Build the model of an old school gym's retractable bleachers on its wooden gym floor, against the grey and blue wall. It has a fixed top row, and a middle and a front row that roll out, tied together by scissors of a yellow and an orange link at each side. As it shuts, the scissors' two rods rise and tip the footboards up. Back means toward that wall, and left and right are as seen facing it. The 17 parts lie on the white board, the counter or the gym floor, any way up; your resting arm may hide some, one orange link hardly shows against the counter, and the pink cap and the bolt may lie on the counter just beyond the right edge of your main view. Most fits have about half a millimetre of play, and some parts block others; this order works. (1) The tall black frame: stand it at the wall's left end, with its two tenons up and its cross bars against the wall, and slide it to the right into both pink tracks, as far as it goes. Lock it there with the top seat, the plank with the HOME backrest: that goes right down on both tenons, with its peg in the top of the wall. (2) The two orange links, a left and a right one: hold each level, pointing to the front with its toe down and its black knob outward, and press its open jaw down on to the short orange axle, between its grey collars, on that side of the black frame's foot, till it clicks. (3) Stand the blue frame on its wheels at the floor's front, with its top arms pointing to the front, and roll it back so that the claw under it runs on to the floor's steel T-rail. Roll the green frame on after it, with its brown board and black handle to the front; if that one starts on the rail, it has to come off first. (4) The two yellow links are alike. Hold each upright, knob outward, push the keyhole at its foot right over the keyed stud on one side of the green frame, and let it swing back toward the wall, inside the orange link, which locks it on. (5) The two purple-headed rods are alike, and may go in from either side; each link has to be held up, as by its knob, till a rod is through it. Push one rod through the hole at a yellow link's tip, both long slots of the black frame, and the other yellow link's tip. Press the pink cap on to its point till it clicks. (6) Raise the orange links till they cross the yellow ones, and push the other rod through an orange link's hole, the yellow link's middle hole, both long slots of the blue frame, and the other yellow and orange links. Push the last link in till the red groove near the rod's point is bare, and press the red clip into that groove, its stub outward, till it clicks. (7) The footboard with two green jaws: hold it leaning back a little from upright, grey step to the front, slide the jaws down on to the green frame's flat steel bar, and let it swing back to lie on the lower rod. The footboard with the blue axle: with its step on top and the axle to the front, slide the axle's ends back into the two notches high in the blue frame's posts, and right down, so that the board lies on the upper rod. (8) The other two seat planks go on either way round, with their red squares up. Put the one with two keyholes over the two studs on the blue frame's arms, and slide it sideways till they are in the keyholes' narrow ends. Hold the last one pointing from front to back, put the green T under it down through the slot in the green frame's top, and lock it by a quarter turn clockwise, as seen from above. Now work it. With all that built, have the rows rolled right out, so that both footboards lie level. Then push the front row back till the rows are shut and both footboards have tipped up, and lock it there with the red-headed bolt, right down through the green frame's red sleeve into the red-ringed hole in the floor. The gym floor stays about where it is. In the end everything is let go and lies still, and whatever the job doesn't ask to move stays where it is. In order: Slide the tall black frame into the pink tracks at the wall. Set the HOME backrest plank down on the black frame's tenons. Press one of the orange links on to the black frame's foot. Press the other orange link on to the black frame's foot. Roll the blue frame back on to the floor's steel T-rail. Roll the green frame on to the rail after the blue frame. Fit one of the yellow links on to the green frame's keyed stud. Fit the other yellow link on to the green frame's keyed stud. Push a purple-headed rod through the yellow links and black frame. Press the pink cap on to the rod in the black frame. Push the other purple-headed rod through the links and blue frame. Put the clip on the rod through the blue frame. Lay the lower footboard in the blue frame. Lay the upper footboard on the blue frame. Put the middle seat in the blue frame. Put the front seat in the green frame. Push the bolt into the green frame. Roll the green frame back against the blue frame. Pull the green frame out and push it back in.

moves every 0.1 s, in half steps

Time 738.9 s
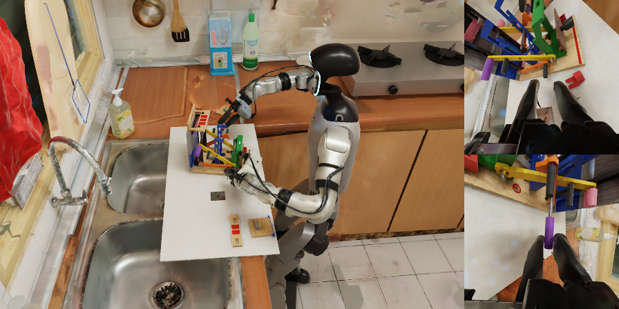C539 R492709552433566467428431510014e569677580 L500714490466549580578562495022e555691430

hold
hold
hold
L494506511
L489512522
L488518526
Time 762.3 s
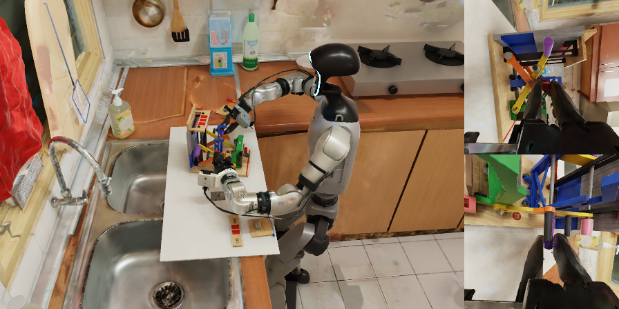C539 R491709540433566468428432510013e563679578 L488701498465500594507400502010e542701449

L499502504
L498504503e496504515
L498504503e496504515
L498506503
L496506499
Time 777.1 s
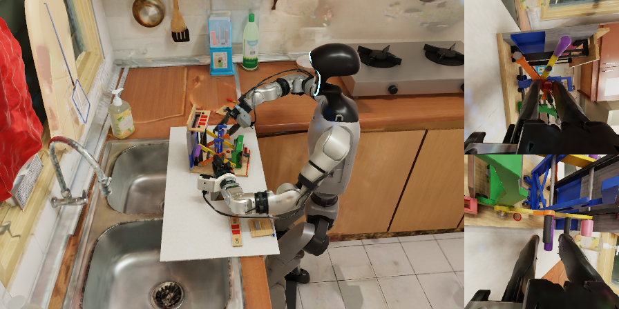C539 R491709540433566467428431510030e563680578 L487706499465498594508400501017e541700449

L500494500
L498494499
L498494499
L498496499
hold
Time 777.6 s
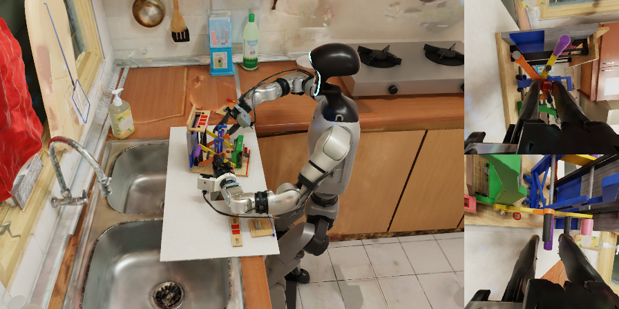C539 R491709540433566467428431510030e563680578 L487706499466498594508400501017e541700449

hold
hold
hold
R508494503 L503500492
R514490505 L506502485
R516486505 L510502480
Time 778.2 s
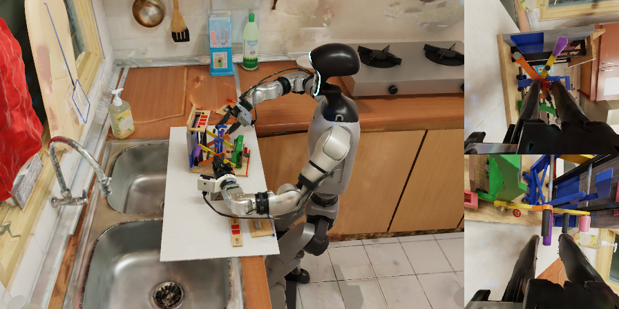C539 R492708542432566468428431510030e564679578 L487706497465498594508400501017e542700448

R517488500 L509502482
R514490501 L508502483
R516492499 L508504486
R513494500 L508510489
R512494501 L508508489
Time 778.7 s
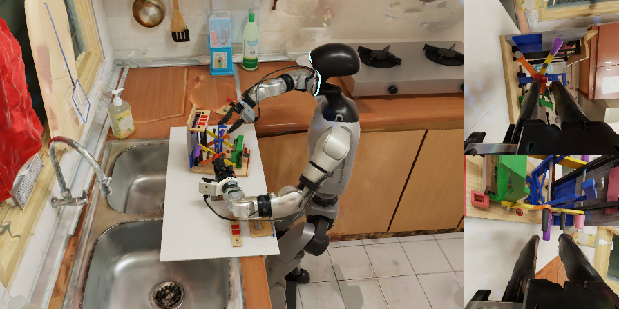C539 R494705543432566468428431510030e567677580 L489705494465497594509400500017e543699446

R510494500 L508506489
R510496500 L508506489
R511496498 L506506489
R510498500 L504506491
R508498499 L506508492
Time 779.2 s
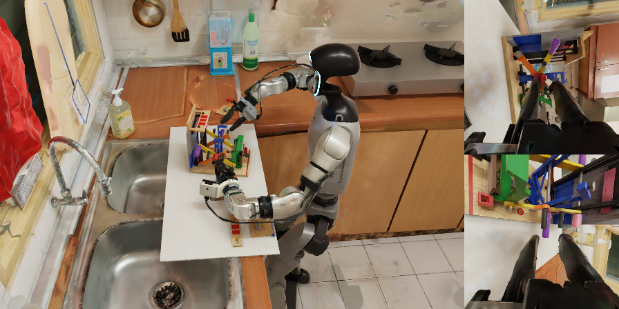C539 R496704543432566468429431510030e568675580 L489705492465496594509400500017e543699445

R508498499 L506508492
R508498499 L506508492
R507500500 L505506494
R507500500 L505508494
R507500498 L505508494
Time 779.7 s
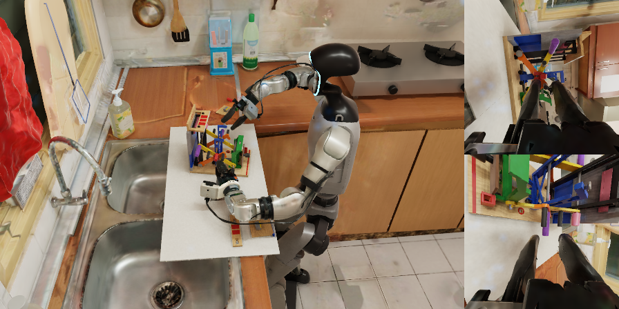C539 R497703544432566468429431510030e569675581 L490705490465496594509400500017e544699444

R507500498 L506510492
R508500499 L505510494
R507500500 L505510494
R508500499 L505508494
R507500498 L505508494
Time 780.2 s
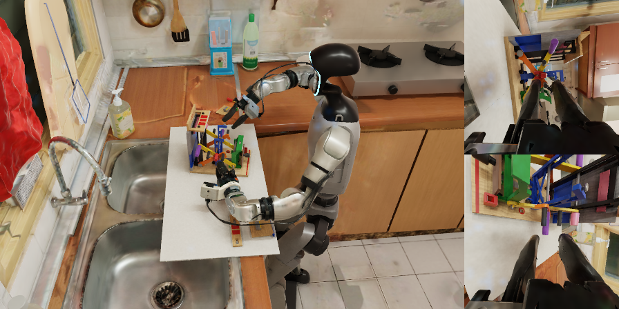C539 R498702544432566468429431510030e570674581 L490705489465496594509400500017e544699443

R507500500 L506510492
R507500500 L505508494e504494488
R506502499 L504510495e503494490
R505502496 L504506498
R502504497 L503506500
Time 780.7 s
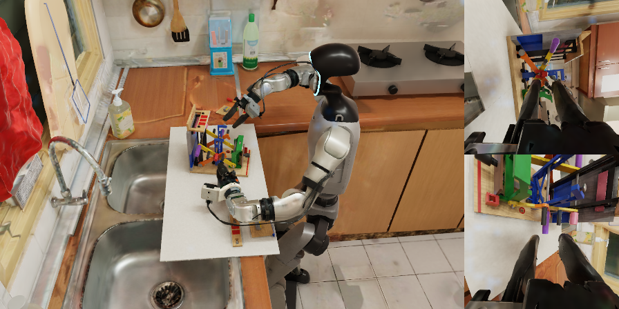C539 R498701544432566468429431510030e571673581 L491706488466497594509400500017e544698442

R502504497 L501504498
R502504497 L501504498
R501504498 L501504498
hold
hold
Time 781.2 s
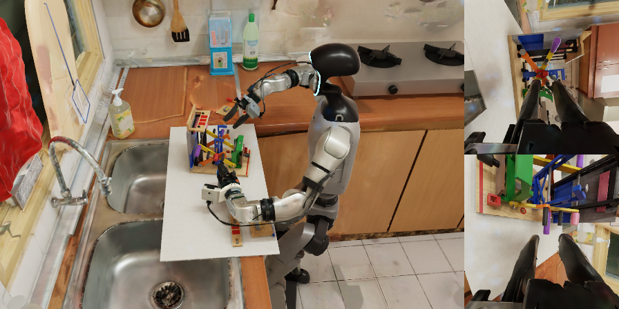C539 R499702544432566467428431510030e571674581 L491706488466498594508400500017e544698442

R493498502497504500507 L498490503501502506506
R487494508493510502507 L495478506500502513506
R482492514490516503500 L493472512498504519500
R478488516491518506500 L493468512497504520500
R479490514491516506500 L493470512498504519500
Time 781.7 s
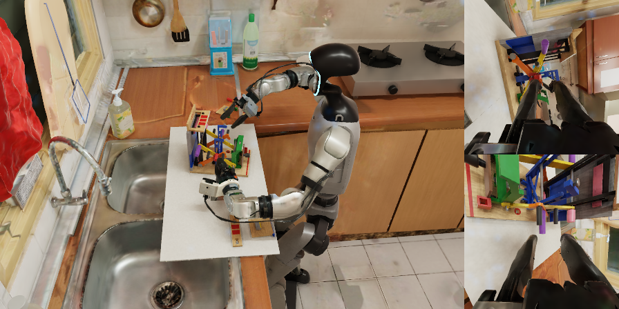C539 R497701545430564469430431517036e570674581 L490702490467494594516401499022e543697442

R481492516489516504500 L496472515498504519500
R481492516489518504500 L500472517497506520500
R481492516486518505500 L502470521499506522500
R482490517488518506500 L503470522499506522500
R485490516489516504500 L501474518498506519500
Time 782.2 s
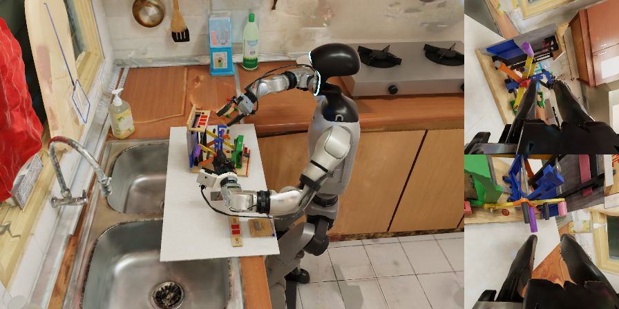C539 R493700548424559472435431532036e569676580 L490695493472489595531405498022e542696443

R485492514489516504500 L504476521498506519500
R485494514488516503500 L506476522498506519500
R486494515488518503500 L508472523499506522500
R485492516488518503500 L508470526500508523500
R489494514489514504500 L507476520500506520500
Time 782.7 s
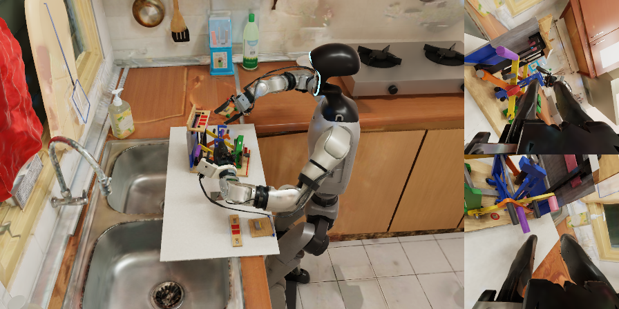C539 R491699550421555475440434545036e568678580 L491690497478486596544410497022e540695444

R489494514489514504500 L507478520498506519500
R489494514489516504500 L509474522500506520500
R488494516488518506500 L508472526499506522500
R490496517486518505500 L509472524500506523500
R491494516489514504500 L507476520498504519500
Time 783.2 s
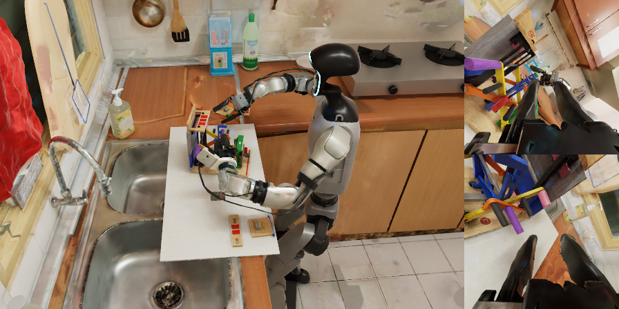C539 R489699552417552479447437557036e568680579 L492685501484483597555417495022e539695445

R491494516489514504500 L507476520498504519500
R492494517489516504500 L509474522499504522500
R491496518488518503500 L509472524499504524500
R491496518488518506500 L509472524499504524500
R494498515491514506500 L507476520501504518500
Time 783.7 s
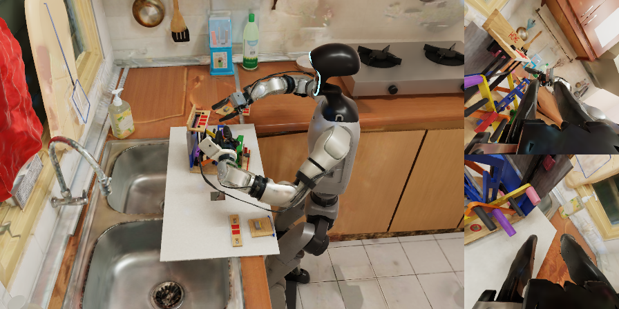C539 R488699555414548484455442568036e568683579 L494680505489481598566426493022e538694446

R494496518492514504500 L507476520501502518500
R494496521489514504500 L507474520500502520500
R496498522488518503500 L509470524499502524500
R496498522486518505500 L508472523499500524500
R495496516491514506500 L507478520500500520500
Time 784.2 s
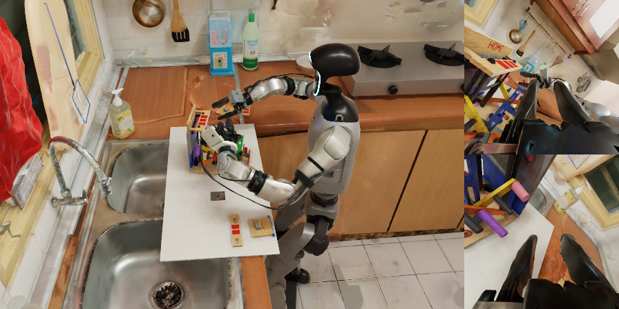C539 R488700558411545489463447576036e568685578 L495675508493479598575435491022e537694448

R496498519492514504500 L507478520501500518500
R497498520492516504500 L507474520503498520500
R498500523490516503500 L509472524503498522500
R499500524489516504500 L509470524502498524500
R499498522490514503500 L507472520502498521500
